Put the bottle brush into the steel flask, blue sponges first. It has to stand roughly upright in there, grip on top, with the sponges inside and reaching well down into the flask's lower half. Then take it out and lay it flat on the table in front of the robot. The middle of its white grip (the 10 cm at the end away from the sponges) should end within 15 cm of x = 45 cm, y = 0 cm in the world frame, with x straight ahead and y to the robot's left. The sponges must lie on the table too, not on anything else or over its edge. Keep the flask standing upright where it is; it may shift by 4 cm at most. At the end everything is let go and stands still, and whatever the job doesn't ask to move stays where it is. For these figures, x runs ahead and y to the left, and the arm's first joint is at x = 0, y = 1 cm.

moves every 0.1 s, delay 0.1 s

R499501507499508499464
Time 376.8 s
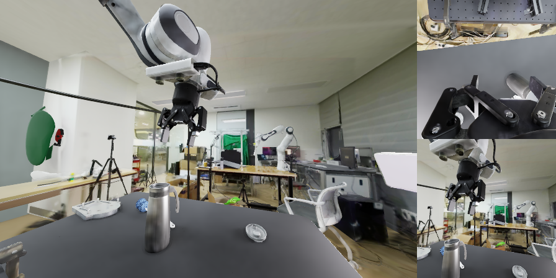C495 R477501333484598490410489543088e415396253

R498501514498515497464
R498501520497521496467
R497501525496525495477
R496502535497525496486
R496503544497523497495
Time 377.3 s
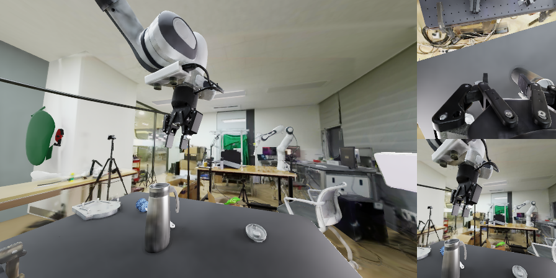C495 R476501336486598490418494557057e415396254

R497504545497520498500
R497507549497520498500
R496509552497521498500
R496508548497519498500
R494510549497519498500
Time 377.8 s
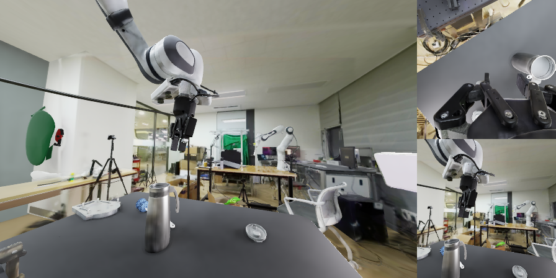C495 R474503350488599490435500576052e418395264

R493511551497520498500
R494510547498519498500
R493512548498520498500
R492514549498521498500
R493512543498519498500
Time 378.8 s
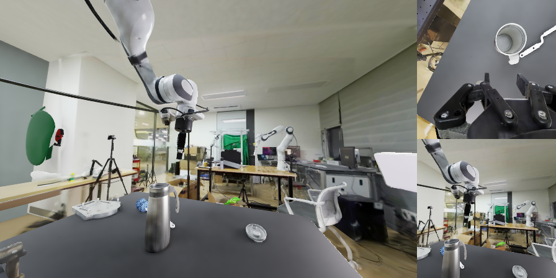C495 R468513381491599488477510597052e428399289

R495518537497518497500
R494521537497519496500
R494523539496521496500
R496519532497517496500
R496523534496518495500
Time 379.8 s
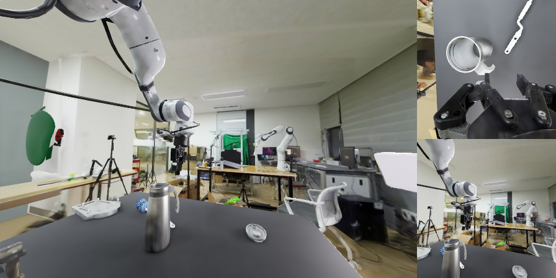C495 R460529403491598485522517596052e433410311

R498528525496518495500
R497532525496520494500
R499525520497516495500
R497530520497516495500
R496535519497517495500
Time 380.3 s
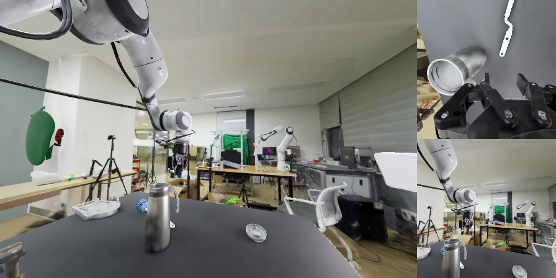C495 R458539410492598483542519589052e434417319

R496535519497517495500
R494541517498514496500
R493545515498511497500
R493545512498510498500
R495534510499508498500
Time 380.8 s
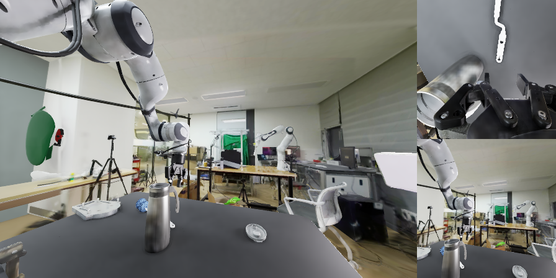C495 R454554414493598481557519580052e433426328

R496529508500506499500
R496523506500504500500
R496520504500503500500
R496518503
R496516503
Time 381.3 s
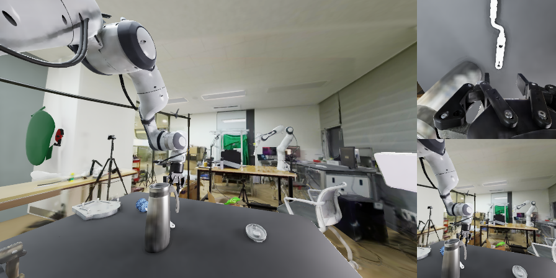C495 R453564415494598480560520577052e433432332

R496514503
R497512503
R497510503
R497510503
R497510503
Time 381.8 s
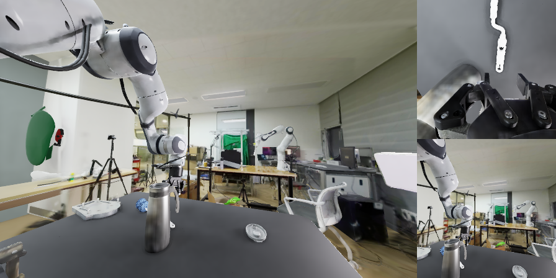C495 R452569415494598480560520577052e433434334

R497508503
R498505503
R498503504
R499501504
R499501503
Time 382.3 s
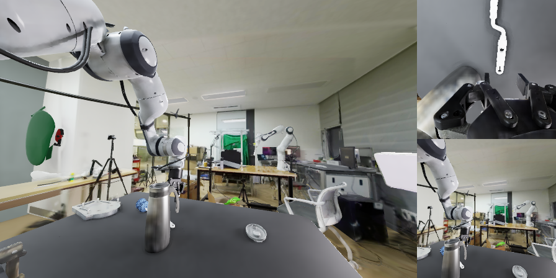C495 R452571415494598480561519577052e433436335

R499501502
hold
hold
hold
hold
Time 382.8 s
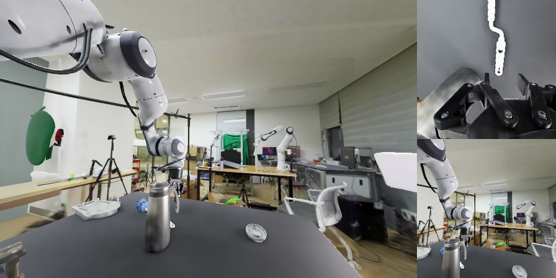C495 R451572415494598480562519576052e432437336

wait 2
R494511500
R489522501
R486533502
R484539504
R487540505
R490535506
R493529507
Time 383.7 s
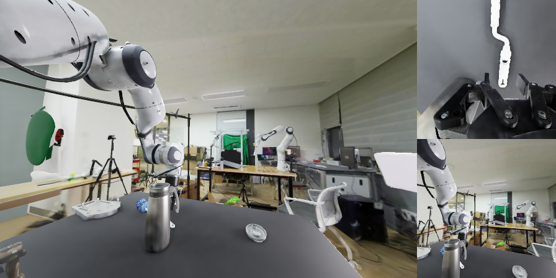C495 R447583415494598480562520576052e431442339

R496518507
R497514506
R497511506
R497511505
R496511505
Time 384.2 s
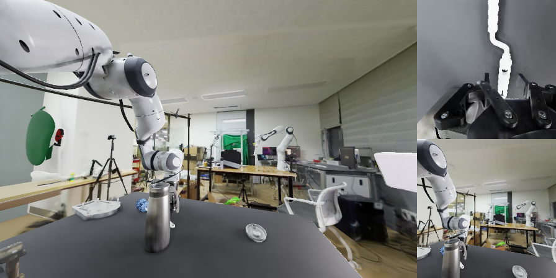C495 R445590416494598480562520576052e431448341

R496511504
R496511504
R497511504
R497509503
R498506503
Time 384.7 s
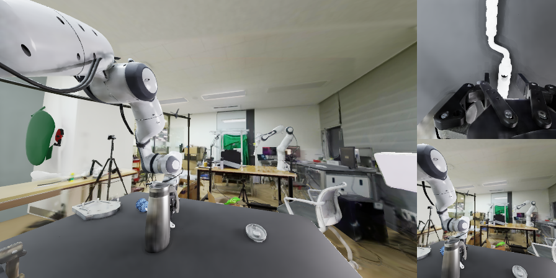C495 R444594417494598480562520576052e431451342

R498503503
R498501503
R498501502
R498501502
R498501501
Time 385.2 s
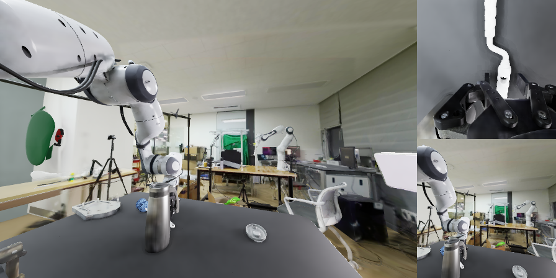C495 R444595417494598480562520576052e430452343

hold
hold
hold
hold
hold
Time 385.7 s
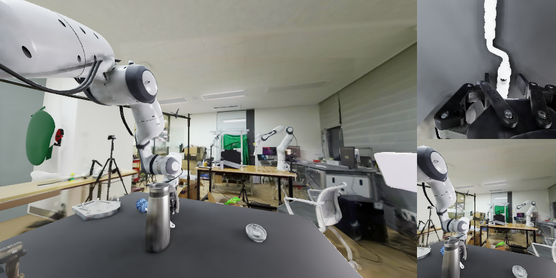C495 R444595417494598480562519576052e430453343

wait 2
R501500500500500501460
R501500500500500501460
R501500500500500501460
R500500499500500500461
R500500499500500500471
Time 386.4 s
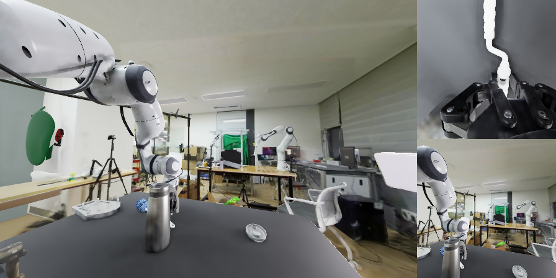C495 R444595418493598481562519576026e431453343

R500500499500500500479
R500500499500500500479
R500500499500500500479
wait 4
R500487499
R500474499
R500452499499499499490
R500431497
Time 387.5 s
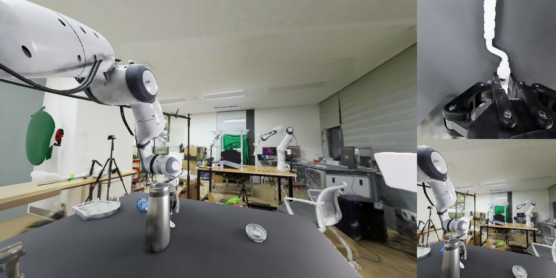C495 R444594418493598481562519576021e430451342

R499416491496498497490
R499408487494497494490
R499430484494497494490
R500433482493497491490
R502434481492497489490
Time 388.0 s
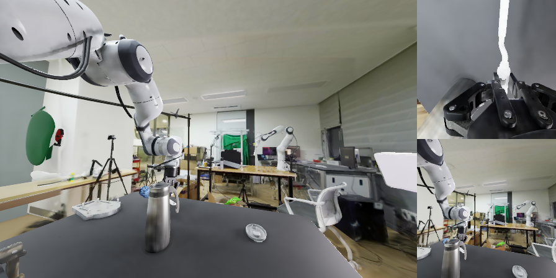C495 R443569421495598480561519577021e428438337

R504427481492497487490
R504419483493497486490
R504413484494497486490
R504412485495497485490
R504412485495497485490
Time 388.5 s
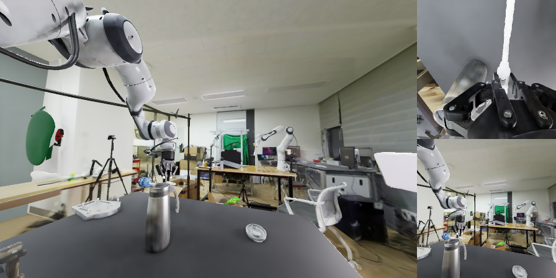C495 R443545419507596474560517578021e422427330

R504413486495497485490
R504414487495497485490
R505415489495498484490
R505415489496498483490
R505415490496498483490
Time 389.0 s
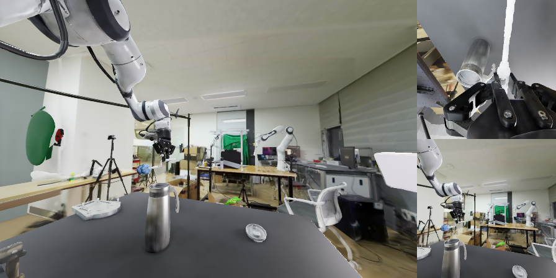C495 R442515416522593471558511580021e417417322

R504415490496499483490
R503414490496499482490
R503414491495499481490
R502414491494499480490
R501415490492499479490
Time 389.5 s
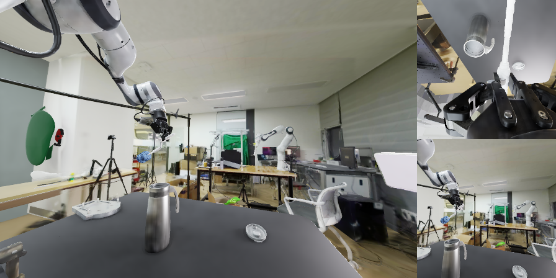C495 R442487413540586468557505582021e413414318

R500416490490498478490
R500440495492499483490
R501464500495499489490
R504482503496499493490
R508489502497500495490
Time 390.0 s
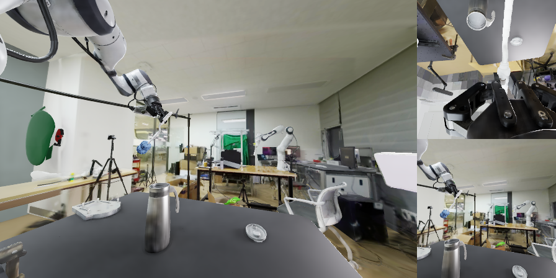C495 R440466410554576463556500583021e408415319

R508489500497500496490
R506487499497499496490
R503488500498499497490
R500492500
R499496500
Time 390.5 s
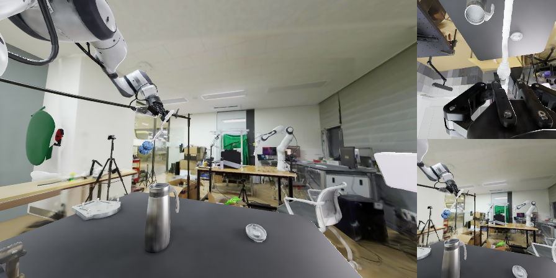C495 R442463410557573461556501583021e408417321

hold
hold
hold
hold
hold
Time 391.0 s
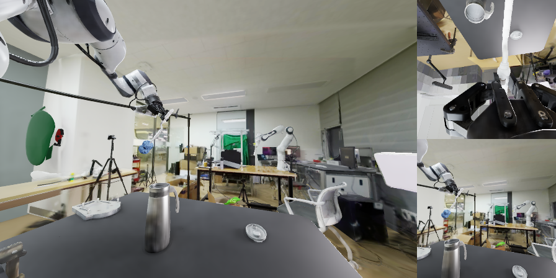C495 R441463410557572461556501583021e407418321

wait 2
R501500494497500496490
R502500489494500491490
R502501485491500487490
R500503483490500485490
R501503480489500484490
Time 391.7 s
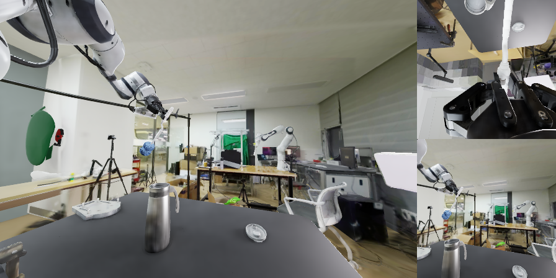C495 R442462408563565457556501583021e405419322

R502503478488500482490
R504502476488500481490
R504502475488500480490
R504503474488500480490
R504503474488500479490
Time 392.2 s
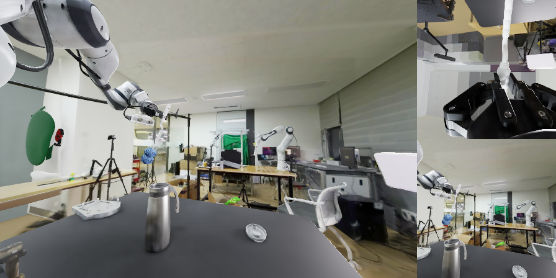C495 R443462401575541449555502583021e401421323

R505503474489500479490
R505503474489500480490
R505503476490500481490
R504503477491500482490
R504503479492499484490
